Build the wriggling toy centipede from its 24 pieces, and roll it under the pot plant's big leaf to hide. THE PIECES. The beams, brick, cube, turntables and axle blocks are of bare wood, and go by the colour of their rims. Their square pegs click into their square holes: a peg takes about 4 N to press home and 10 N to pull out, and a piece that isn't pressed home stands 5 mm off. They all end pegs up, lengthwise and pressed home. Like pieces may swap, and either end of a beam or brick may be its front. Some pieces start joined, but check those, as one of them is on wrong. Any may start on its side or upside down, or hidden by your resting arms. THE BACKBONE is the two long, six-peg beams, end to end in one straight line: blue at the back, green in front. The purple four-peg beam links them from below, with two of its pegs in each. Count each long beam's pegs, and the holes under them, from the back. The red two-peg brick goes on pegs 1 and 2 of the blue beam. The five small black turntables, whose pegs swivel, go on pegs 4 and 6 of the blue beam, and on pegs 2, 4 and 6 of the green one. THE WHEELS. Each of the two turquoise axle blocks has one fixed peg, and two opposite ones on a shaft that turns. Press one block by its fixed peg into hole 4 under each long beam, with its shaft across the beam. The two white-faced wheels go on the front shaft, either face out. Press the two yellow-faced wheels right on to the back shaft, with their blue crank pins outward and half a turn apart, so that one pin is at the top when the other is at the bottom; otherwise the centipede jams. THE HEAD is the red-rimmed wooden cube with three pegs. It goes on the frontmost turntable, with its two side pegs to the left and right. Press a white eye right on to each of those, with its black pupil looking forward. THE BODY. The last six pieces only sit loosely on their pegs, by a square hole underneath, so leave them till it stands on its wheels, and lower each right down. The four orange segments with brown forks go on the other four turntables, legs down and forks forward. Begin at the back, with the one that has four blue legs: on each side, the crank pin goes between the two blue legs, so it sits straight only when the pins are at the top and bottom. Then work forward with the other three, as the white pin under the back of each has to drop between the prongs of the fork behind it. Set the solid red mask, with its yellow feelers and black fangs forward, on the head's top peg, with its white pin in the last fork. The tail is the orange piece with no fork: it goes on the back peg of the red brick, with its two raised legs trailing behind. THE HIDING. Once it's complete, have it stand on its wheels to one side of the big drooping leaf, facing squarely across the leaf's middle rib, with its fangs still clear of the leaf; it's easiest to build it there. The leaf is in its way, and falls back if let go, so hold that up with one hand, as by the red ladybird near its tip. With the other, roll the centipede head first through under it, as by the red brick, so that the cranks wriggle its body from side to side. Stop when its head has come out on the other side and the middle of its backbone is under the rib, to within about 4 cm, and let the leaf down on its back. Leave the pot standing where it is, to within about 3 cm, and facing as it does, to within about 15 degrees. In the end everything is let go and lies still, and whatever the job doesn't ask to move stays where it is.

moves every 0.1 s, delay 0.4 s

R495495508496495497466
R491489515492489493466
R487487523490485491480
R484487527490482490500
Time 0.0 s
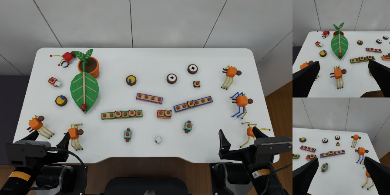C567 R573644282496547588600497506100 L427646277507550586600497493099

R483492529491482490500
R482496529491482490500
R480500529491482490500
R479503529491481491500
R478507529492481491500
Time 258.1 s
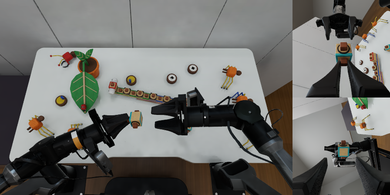C567 R507625287402521501519591463061 L488630288589499546518593468013

L500494500
L500494500
L500494500
L500494500
L500495499
L500495499
L500495500
L500495500
L500495500
L500496499
L500496499
L500496500
R495501500 L500496500
R490503500499501500500 L500496500
R486504502 L500496499
R485505504498502500500 L500496499
R485506504 L500496500
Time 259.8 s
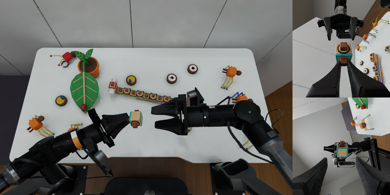C567 R507625286402521501519591463061 L488630288589498546519593468013

R486505504 L500496500
R487504504 L500496500
R489503504 L500496499
R490503504 L500496499
R491503504 L500496500
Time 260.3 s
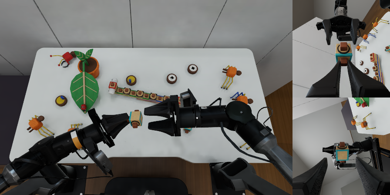C567 R501626286402521500519590462061 L488630288589498546519593468013

R491503503 L500496500
R491503503 L500496500
R494502503 L500496500
R496502503 L500496499
R498501502 L500496499
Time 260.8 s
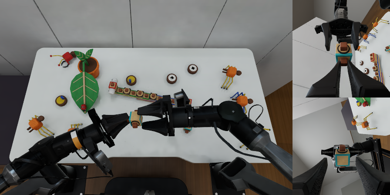C567 R497627286402521500519590462061 L488629288589498546519593468013

R499501502 L500496499
R500501502 L500496500
R500501502 L500496500
R500501502 L500497500
R500501502 L500497500
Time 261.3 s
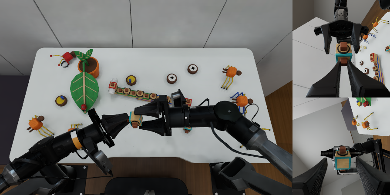C567 R495627287402521501519590462061 L488629288589498546519593468013

R500501502 L500496499
R500501502 L500496499
R500502502 L500497500
R500502501 L500497500
L500497500
L500497499
L500497499
L500497499
L500497500
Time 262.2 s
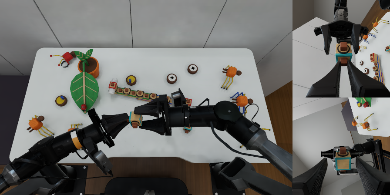C567 R495627287402521502519590462061 L488629287589498546519593468013

L500497500
L501497499
L501497499
L500497500
L500497500
L500497500
L501497499
L501497499
L500497499
R500500500500501501460 L500497500
R500500500500501501460 L500497500
R500500500499500500460 L500497500
R500499500499500500470
R500499500499500501470
R500499500499500500470
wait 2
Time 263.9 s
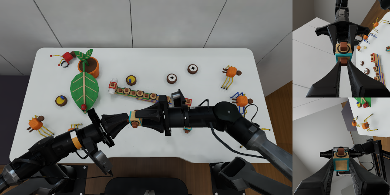C567 R495628287402521502519591462031 L488629288589498546519593468013

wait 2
L500499500500501499516
L500499500500501499516
L501499499500501500513
hold
L500502501
L500502500
L500502500
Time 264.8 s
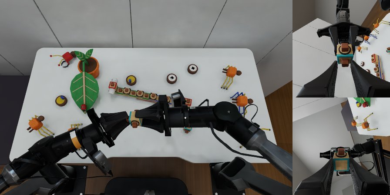C567 R495628287402521502519590460031 L488628287589496546520593468027

L500502500
L500503500
L500503500
L500503500
L500503500
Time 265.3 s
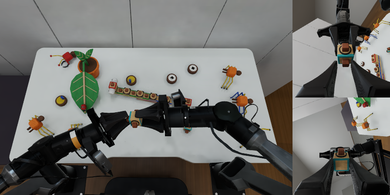C567 R495628287402521502519590461031 L488628287589497546520593468028

L500503500
L500503500
L500503500
L500503500
L500503500
L500502500
L500502500
L500502501
L500502501
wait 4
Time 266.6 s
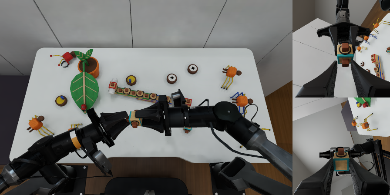C567 R495628287402521502519590461031 L488628287589497545519593468028

L490499501499497499540
L479496501498496499540
L478492514496491499540
L483491526493488499524
L489487531494488498512
L489486538492485497500
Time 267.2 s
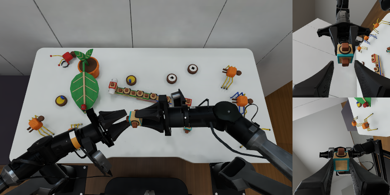C567 R495628287402521502519590461031 L486626288588496548522592468061

L489490543490484497500
L489493541490485498500
L488495542489485498500
L487496544489484498500
L489497539490485498500
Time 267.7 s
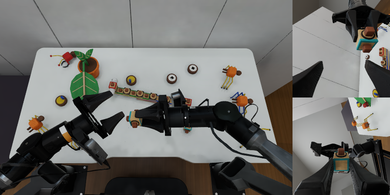C567 R495628287402521502519590461031 L480621298579497561529590467086

L488500540489485498500
L488503543488484498500
L490504536489487499500
L489507537488486499500
L489511540486485500500
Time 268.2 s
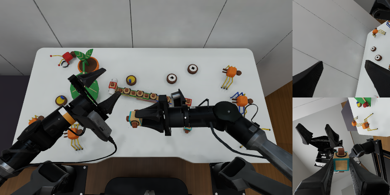C567 R495628287402521502519590461031 L475618314566503575539584463086

L491509533488488500500
L491514533487488500500
L491518536485487500500
L493516528488490500500
L494520528486489500500
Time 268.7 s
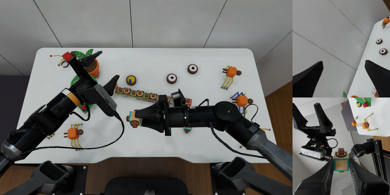C567 R495628287402521502519590461031 L472620329551515585548577458086

L494524530484488499500
L496531534480487500500
L496536533479487501500
L497528521485491501500
L499531518484492501500
